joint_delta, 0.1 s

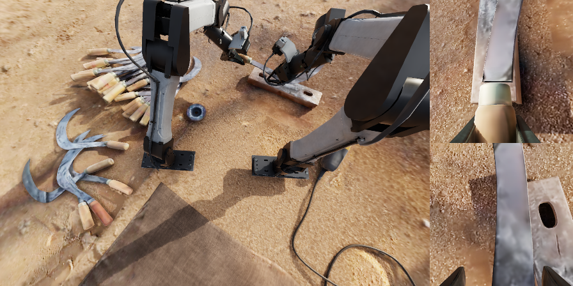R joints -8 95 62 -39 -30 -55, 356 -184 142, 33 46 -82, 80 -60 -2, 55. L joints -19 138 115 -52 49 98, 445 -63 129, -8 -77 -63, -85 38 -35, 27. Camera -82 6 601, 28 6 -96, 7 -100 -4

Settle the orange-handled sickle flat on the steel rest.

R509508490538513517499 L500500500500500499473
